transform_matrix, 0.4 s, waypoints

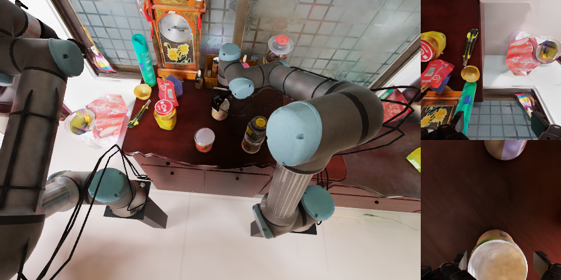R 451 -25 103, 0 0 -100, -74 67 0, 87. L 368 498 427, 49 0 -87, 0 100 0, 87. Camera -184 7 957, 46 2 -89, 8 -100 2
right matrix: -0.673 -0.740 -0.003 0.451 -0.740 0.673 -0.002 -0.025 0.003 0.001 -1.000 0.103; gripper: 0.087
left matrix: -0.874 0.000 0.486 0.368 0.000 1.000 -0.001 0.498 -0.486 -0.001 -0.874 0.427; gripper: 0.087

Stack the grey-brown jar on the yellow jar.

right matrix: -0.673 -0.740 0.001 0.453 -0.740 0.673 0.000 -0.024 -0.001 -0.001 -1.000 0.067; gripper: 0.088
left matrix: -0.874 0.001 0.486 0.368 0.000 1.000 -0.001 0.498 -0.486 -0.001 -0.874 0.427; gripper: 0.088
